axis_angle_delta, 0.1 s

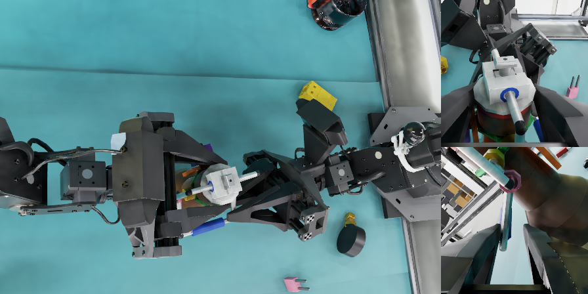R -68 -60 101, -23 97 0, 66 16 -73, 17. L -46 -18 174, -3 -99 -11, -100 3 1, 44. Camera -114 199 696, 19 -38 -90, -9 -92 37

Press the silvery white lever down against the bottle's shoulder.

right position: 0.8 0.2 -0.4; rotation: 0.13 -0.98 -0.15 3.6; gripper: 1.8
left position: 0.0 0.0 0.0; gripper: 0.0
